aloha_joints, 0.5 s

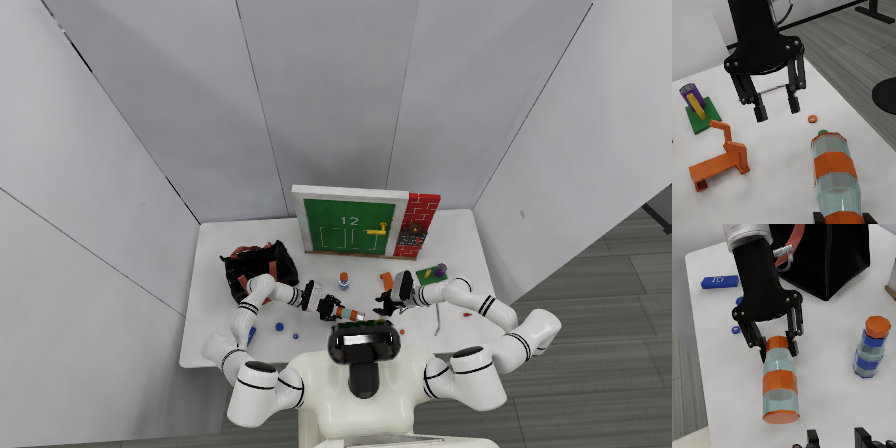R joints 20 76 -127 -104 -95 -48 -215, 277 -94 138, 13 62 -78, 94 -34 -11, 34. L joints -26 -103 107 70 93 76 -76, 272 43 108, -10 -73 -67, -92 33 -22, 31. Camera -85 50 1371, 49 -1 -87, -6 -100 -2
[-0.446, -1.802, 1.866, 1.219, 1.628, 1.322, -1.327, 0.52, 0.346, 1.321, -2.220, -1.810, -1.663, -0.841, -3.746, 0.57]

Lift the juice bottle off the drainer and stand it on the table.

[-0.317, -1.705, 1.909, 1.622, 1.761, 1.218, -0.778, 0.00, 0.620, 1.354, -2.381, -2.019, -2.080, -1.326, -2.769, 0.57]
